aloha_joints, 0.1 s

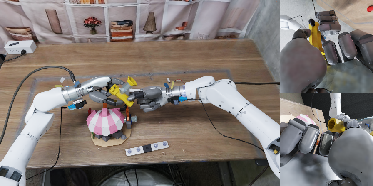R joints -24 -51 -44 -98 65 -37 41, 456 4 223, -49 85 21, -34 -41 85, 26, tips -47 -146 232, -46 -182 233, -14 -138 140, 5 -143 133, 21 -150 124. L joints 33 31 27 -69 -18 -44 -51, 459 18 226, -52 -76 -40, 82 -57 0, 24, tips -65 151 220, -65 186 220, -32 150 130, -10 154 129, 2 168 110. Camera 34 -9 875, 57 -4 -82, -7 -100 0
[0.584, 0.537, 0.467, -1.212, -0.305, -0.772, -0.884, 0.26, -0.065, 0.151, 0.220, -0.065, 0.186, 0.220, -0.032, 0.150, 0.130, -0.010, 0.154, 0.129, 0.002, 0.168, 0.110, -0.417, -0.894, -0.769, -1.709, 1.127, -0.645, 0.721, 0.27, -0.047, -0.146, 0.232, -0.046, -0.182, 0.233, -0.014, -0.138, 0.140, 0.005, -0.143, 0.133, 0.021, -0.150, 0.124]

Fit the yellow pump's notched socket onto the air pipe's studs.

[0.585, 0.539, 0.467, -1.216, -0.308, -0.770, -0.884, 0.46, -0.069, 0.143, 0.222, -0.068, 0.192, 0.222, -0.032, 0.150, 0.130, -0.010, 0.154, 0.129, 0.002, 0.168, 0.110, -0.418, -0.894, -0.769, -1.710, 1.127, -0.646, 0.721, 0.17, -0.047, -0.146, 0.233, -0.046, -0.182, 0.233, -0.014, -0.138, 0.140, 0.005, -0.143, 0.133, 0.021, -0.150, 0.124]
